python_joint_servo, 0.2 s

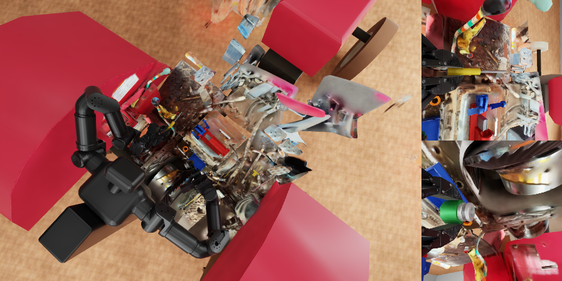R joints -32 -81 66 -122 36 -24 19, 288 -136 84, 18 68 -71, 31 64 70, 48. L joints 46 157 34 -161 140 -56 71, 361 89 258, 68 1 -73, 1 -100 0, 16. Camera 324 -289 1586, 12 10 -99, 66 -76 0
right.servo_j([-0.563, -1.405, 1.146, -2.125, 0.630, -0.413, 0.332])
right.gripper.move(0.048)
left.servo_j([0.805, 2.745, 0.597, -2.804, 2.435, -0.972, 1.231])
left.gripper.move(0.016)

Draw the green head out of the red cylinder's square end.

right.servo_j([-0.550, -1.402, 1.152, -2.119, 0.521, -0.371, 0.356])
right.gripper.move(0.036)
left.gripper.move(0.000)
